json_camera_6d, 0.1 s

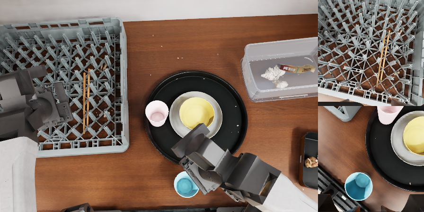R 121 190 707, -27 11 96, 75 -60 28, 37. L -286 32 727, -13 -19 97, 96 -26 8, 73. Camera 902, -2 -36 -93
{"right": {"position": [0.121, 0.190, 0.707], "rotation": [-0.610, -0.789, -0.079, 0.746, -0.605, 0.279], "gripper": 0.037}, "left": {"position": [-0.286, 0.032, 0.727], "rotation": [-0.239, -0.946, -0.218, 0.962, -0.261, 0.078], "gripper": 0.073}}

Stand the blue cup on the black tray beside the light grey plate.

{"right": {"position": [0.114, 0.187, 0.719], "rotation": [-0.602, -0.793, -0.094, 0.747, -0.601, 0.285], "gripper": 0.037}, "left": {"position": [-0.286, 0.032, 0.728], "rotation": [-0.239, -0.947, -0.217, 0.962, -0.261, 0.079], "gripper": 0.074}}
